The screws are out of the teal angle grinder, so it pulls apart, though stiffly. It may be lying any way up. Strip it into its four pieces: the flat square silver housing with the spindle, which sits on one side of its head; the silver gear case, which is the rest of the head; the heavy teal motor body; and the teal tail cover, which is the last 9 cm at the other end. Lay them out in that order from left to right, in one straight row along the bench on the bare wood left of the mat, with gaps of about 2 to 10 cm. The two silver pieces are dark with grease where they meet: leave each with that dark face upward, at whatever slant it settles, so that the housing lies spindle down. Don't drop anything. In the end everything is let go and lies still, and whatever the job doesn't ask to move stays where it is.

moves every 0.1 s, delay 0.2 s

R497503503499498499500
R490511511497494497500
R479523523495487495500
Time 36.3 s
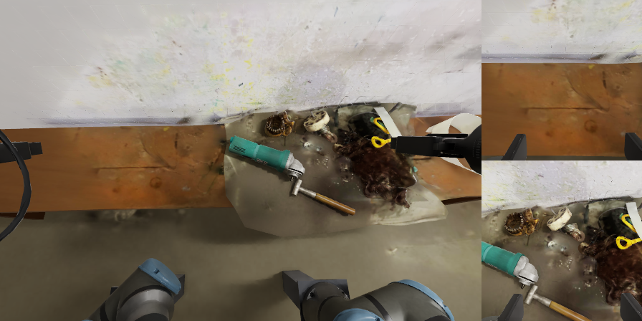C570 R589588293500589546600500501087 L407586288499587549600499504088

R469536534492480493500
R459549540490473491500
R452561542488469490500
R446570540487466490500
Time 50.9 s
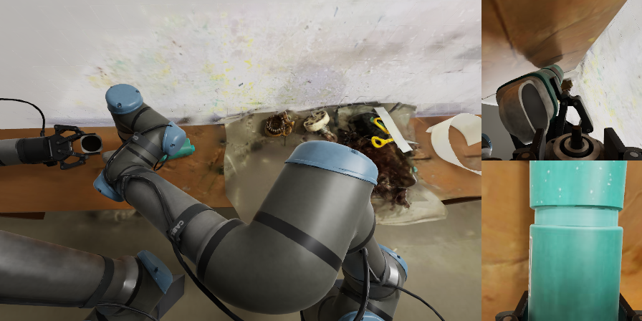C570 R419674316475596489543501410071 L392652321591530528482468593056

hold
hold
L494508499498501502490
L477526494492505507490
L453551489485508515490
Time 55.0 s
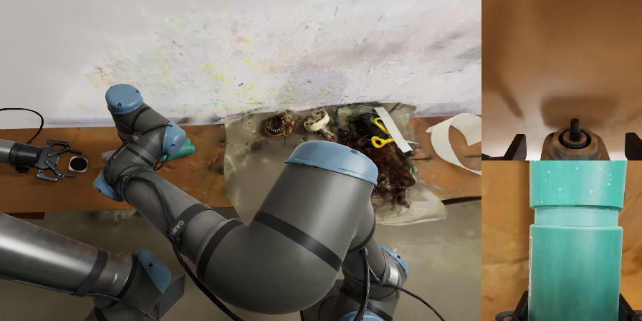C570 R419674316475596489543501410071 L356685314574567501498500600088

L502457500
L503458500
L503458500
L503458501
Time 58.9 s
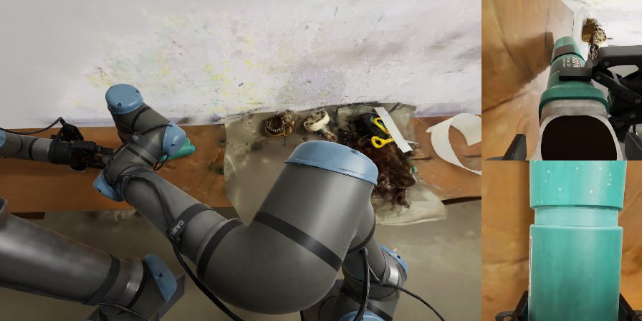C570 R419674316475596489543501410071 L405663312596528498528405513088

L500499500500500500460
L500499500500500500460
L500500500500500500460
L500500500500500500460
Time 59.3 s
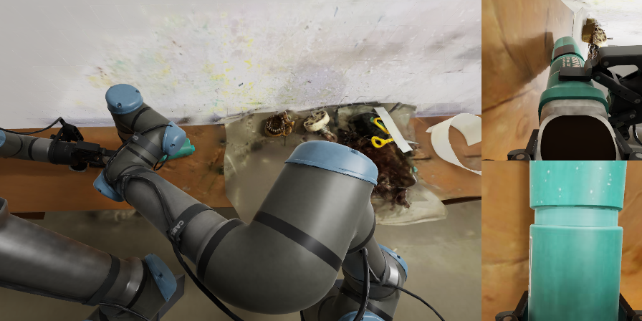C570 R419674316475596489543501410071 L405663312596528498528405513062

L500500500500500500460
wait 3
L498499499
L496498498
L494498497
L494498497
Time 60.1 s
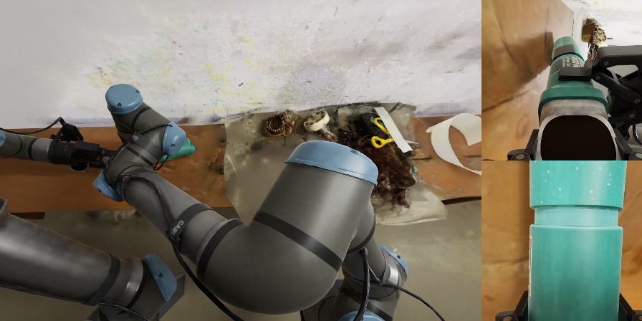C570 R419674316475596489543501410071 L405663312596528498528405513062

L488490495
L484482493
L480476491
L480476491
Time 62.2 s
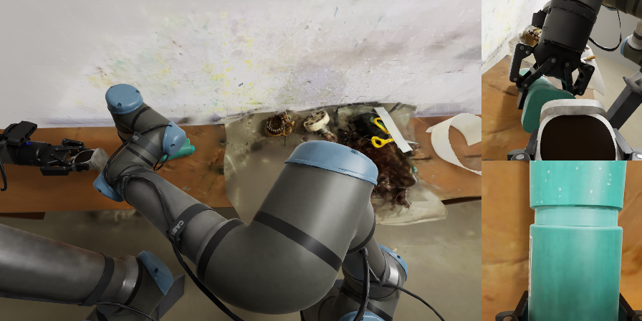C570 R419674316475596489543501410071 L391655308595532499512463408063

L499547515524508506490
L500523507511504503490
L501507501503501501490
hold
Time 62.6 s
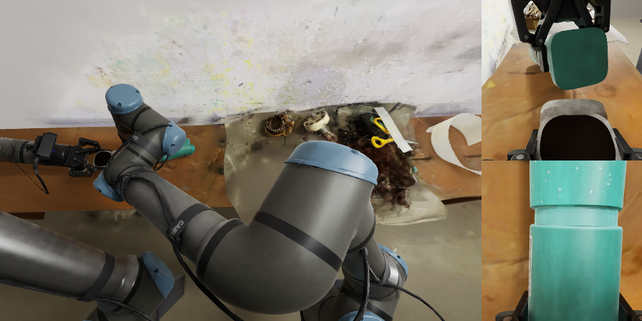C570 R419674316475596489543501410071 L390676315591541502503499400063

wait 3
L500502500
L500503500
L500503500
L500503500
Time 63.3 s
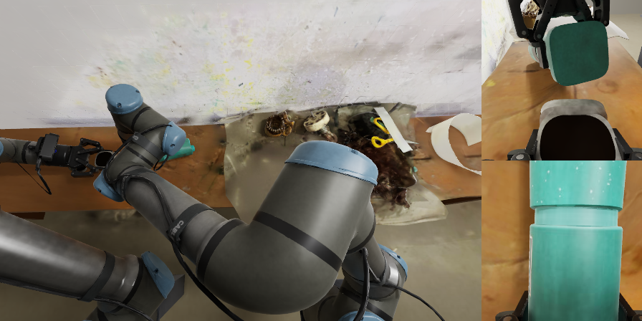C570 R419674316475596489543501410071 L390677315591542502502501400063

L500503500
L500503500
L501502500
L501503500
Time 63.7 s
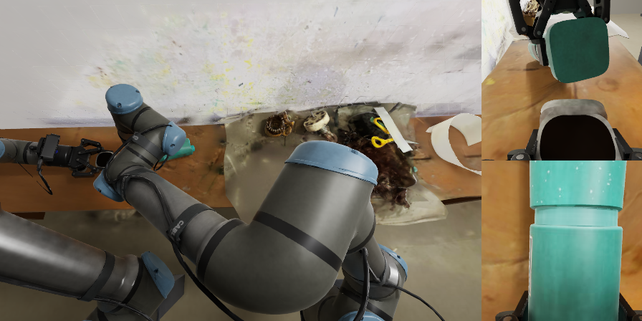C570 R419674316475596489543501410071 L390678315591542502502501400063

L500500500
L500500500
L500498500
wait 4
R500503500500502498490
R501510500500509493490
R501519500501518487490
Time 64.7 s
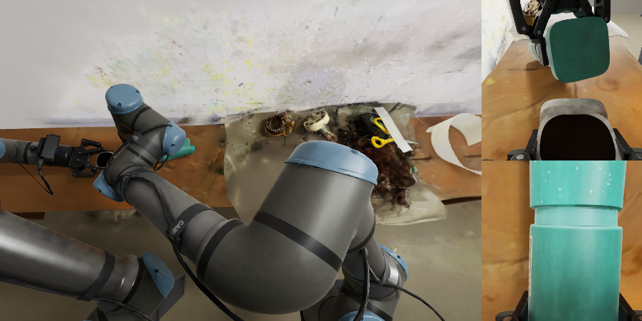C570 R419674316475596489542501409071 L390678315591542503503500400063

R500526500502525483490
R500526500504526483490
R500522500505523485490
R500514500505515490490
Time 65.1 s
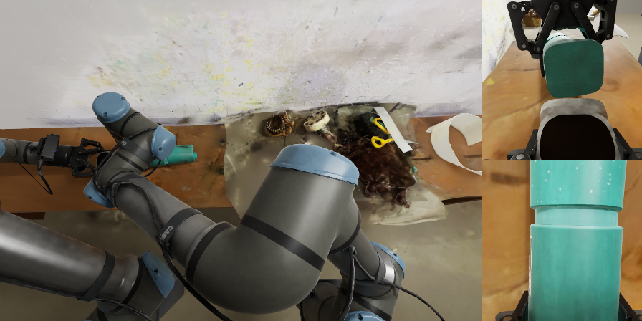C570 R419681316489599495520497402071 L390678315591542502502501400063

R500507500502507496490
R499502499
hold
hold
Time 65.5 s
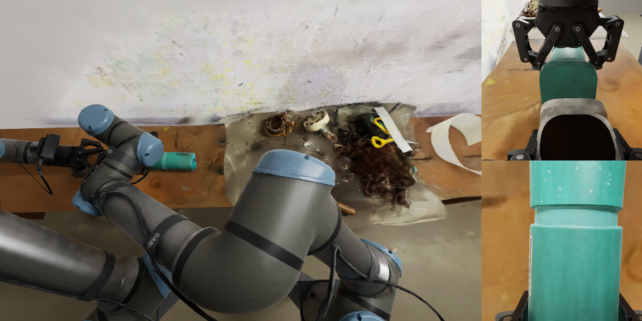C570 R420685316500600500503500400071 L390678315591542502502501400063

hold
R500500500500500500517 L500500500500500500526
R500500500500500500517 L500500500500500500526
R500500500500500500517 L500500500500500500526
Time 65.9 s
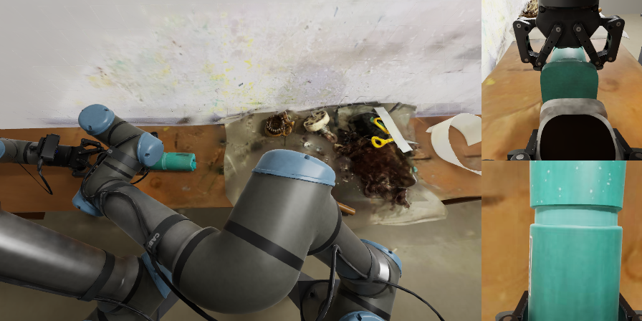C570 R420685316499600500503500400071 L390678315591542502502501400063

R500500500500500499512 L500500500500500500518
L500500500500500500505
hold
R501503499
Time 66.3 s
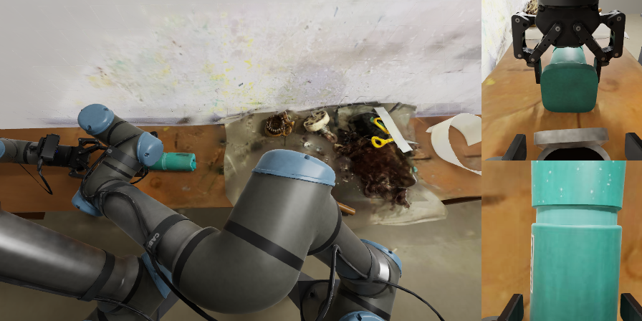C570 R419685316500600500503500400087 L390678315591542502502501400088

R500502499
hold
hold
hold
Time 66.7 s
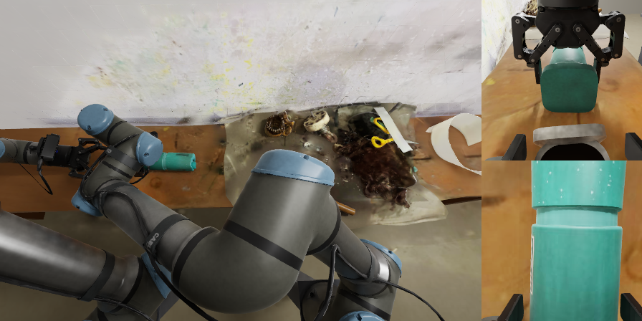C570 R420685316500600500503500400087 L390678315591542502502501400088

R504500501500500501500
R514501503500500504500
R528502505499500508500
R542499506499501512500
R551499504499501513500
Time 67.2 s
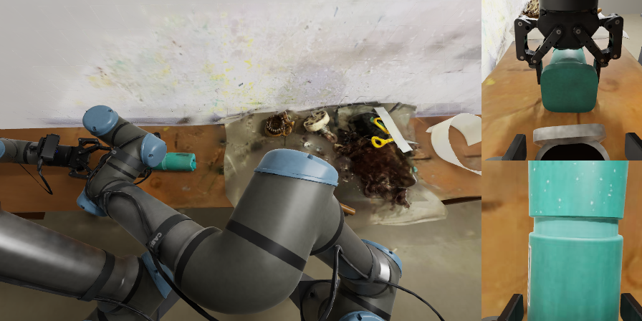C570 R422686316498600500503500400087 L390678315591542502502501400088

R556497500500500514500
R553497497501499513500
R546495495501499511500
R530496496501500507500
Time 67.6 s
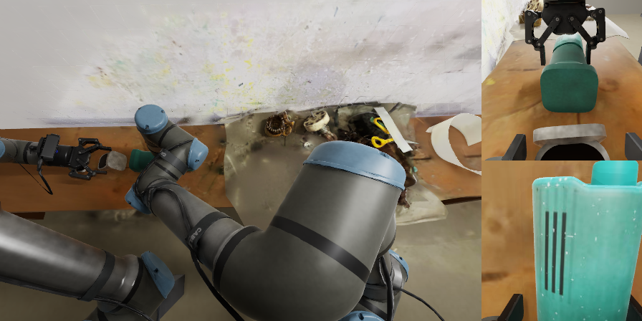C570 R440687317482598499502499400087 L390678315591542502502501400088

R514496499500500503500
R503498500
R501497501
R501498501
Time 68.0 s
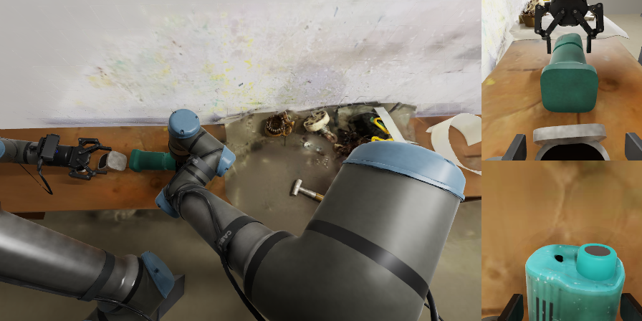C570 R450686316474597499503500400087 L390678315591542502502501400088

R501498501
R501498501
hold
hold
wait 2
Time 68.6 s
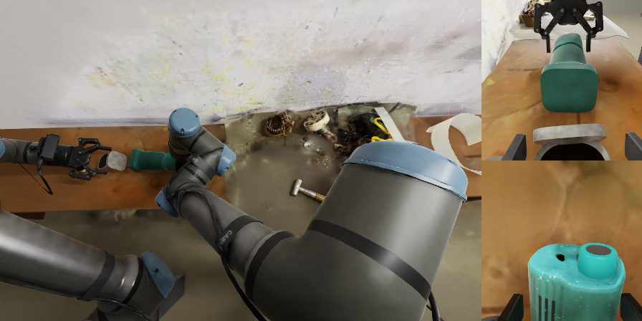C570 R450686316474597499503500400087 L390678315591542502502501400088

L506494500500500507500
L513487500500500515500
L518481500500500521500
L518481500499500521500
L517482500499500520500
L518482500499500520500
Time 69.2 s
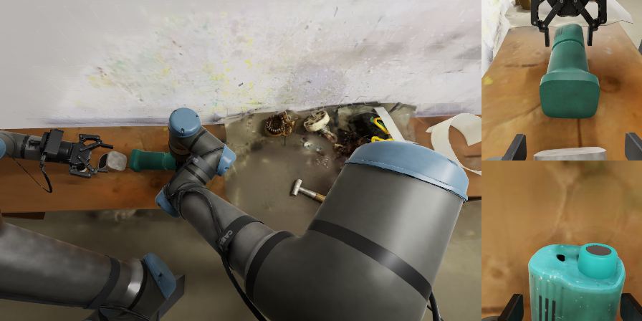C570 R451686316474596499503500400087 L394673315582558502502501400088

L517482501500500520500
L518482501500500520500
L511489500500500513500
L505496499499500505500
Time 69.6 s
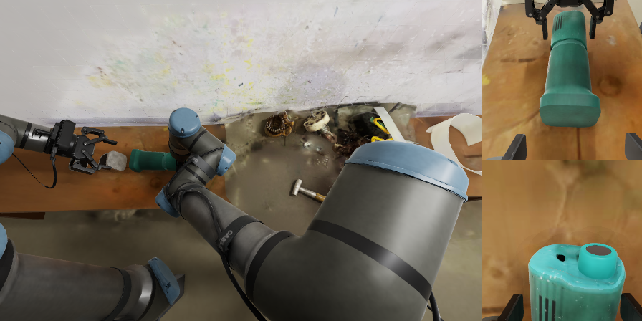C570 R451686316474596499503500400087 L401666316564577502502500400088

hold
hold
hold
hold
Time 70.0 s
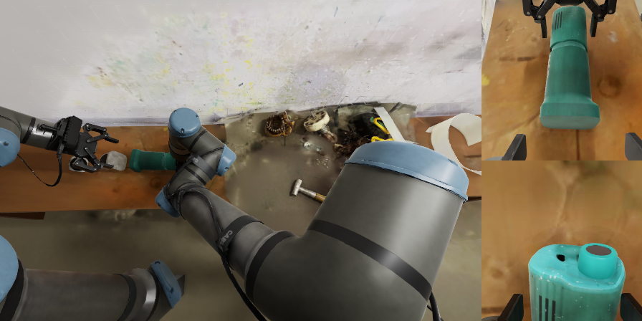C570 R451686316474596499503500400087 L403664315558581501502500400088

L506513502
L521539504
L536561503500501500500
L536556500
L520529499
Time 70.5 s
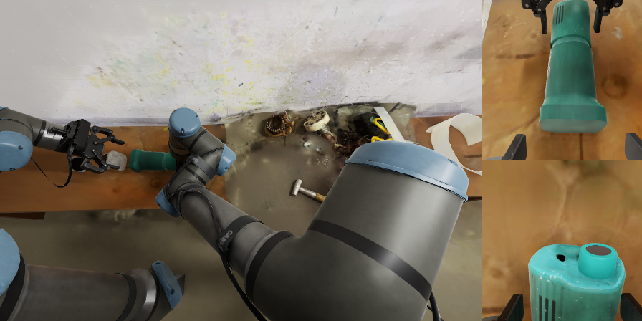C570 R451686316474596499503500400087 L407672316558581501502500400088

L506508500
hold
hold
hold
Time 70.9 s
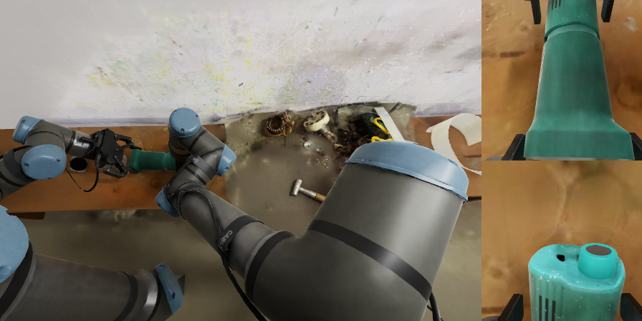C570 R451686316474596499503500400087 L414683316558581501501500400088

R500500500500500500460 L500500500500500500460
R500500500500500500460 L501500500500500500460
R500500500500500500460 L501499500500500500460
R500500500500500500460 L500499500500500500460
R500500500500500500460 L501499500500500500460
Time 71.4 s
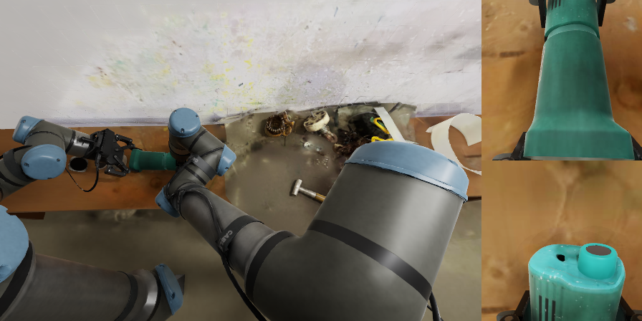C570 R451686316474596499503500400068 L414683316558581501501500400079

R500500500500500500460 L501499500500500500460
R500500500500500500460
hold
hold
